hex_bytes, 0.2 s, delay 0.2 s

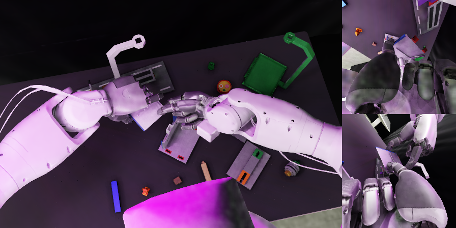R -35 876 281, -97 12 -23, -4 -95 -31, 1, tips -42 -89 193, -41 -95 192, -28 -77 98, -6 -78 91, 12 -85 82. L -84 864 292, 9 97 25, 75 -23 62, 82, tips -58 52 198, -60 150 198, -26 79 99, -6 81 93, 13 87 83. Camera 1059, 0 96 30, 100 0 0

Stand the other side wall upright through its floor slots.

800800800800800800FFF8008008008008008008008008008008008008008008008157FD7FC8028097FE04D7F47DF7F97F18237F8800800800800800800800800800
